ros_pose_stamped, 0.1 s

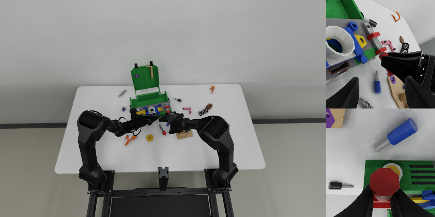R 365 -60 56, 64 13 -76, -20 98 0, 18. L 332 40 92, 49 -79 -37, -37 -57 73, 49. Camera -126 -9 991, 50 -1 -87, -2 -100 1
right_pose: {position: {x: 0.3654, y: -0.0602, z: 0.0561}, orientation: {x: -0.094, y: 0.933, z: 0.035, w: 0.344}}
right_gripper: {position: 0.0177}
left_pose: {position: {x: 0.3315, y: 0.0401, z: 0.0920}, orientation: {x: 0.826, y: -0.043, z: 0.323, w: 0.461}}
left_gripper: {position: 0.0487}

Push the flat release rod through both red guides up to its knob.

right_pose: {position: {x: 0.3699, y: -0.0585, z: 0.0561}, orientation: {x: -0.093, y: 0.934, z: 0.036, w: 0.344}}
right_gripper: {position: 0.0000}
left_pose: {position: {x: 0.3316, y: 0.0402, z: 0.0920}, orientation: {x: 0.826, y: -0.042, z: 0.323, w: 0.461}}
left_gripper: {position: 0.0494}
